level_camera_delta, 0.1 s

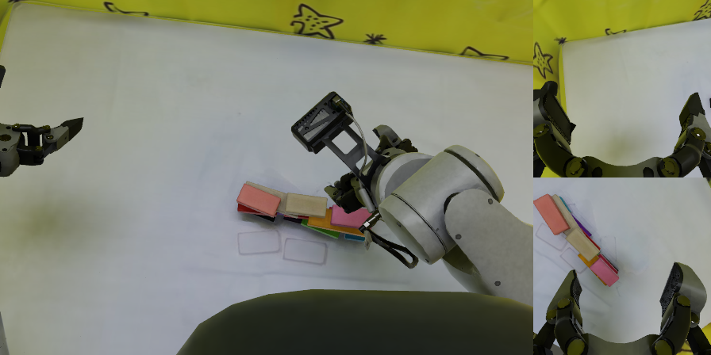R 120 842 242, -21 89 41, 74 -13 66, 95. L -294 782 306, 26 56 79, 95 -1 -31, 121. Camera 1014, 0 97 26, 100 0 0

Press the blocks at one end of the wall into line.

R472507501494488491499
